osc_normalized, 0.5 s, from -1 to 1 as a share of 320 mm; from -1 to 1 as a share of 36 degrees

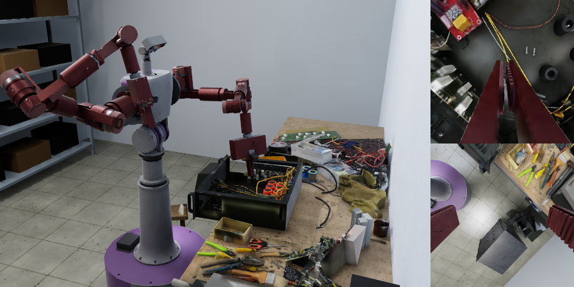R 262 -470 413, 26 -1 -97, 64 -75 18, 92. L 527 -76 96, 17 -16 -97, -63 -78 1, 3. Camera 946 -1676 835, -32 88 -34, 94 34 0

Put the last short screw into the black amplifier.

[0.000, 0.000, 0.000, 0.000, 0.000, 0.000, -0.99, -0.012, -0.231, -0.181, -0.063, -0.101, -0.087, 1.00]
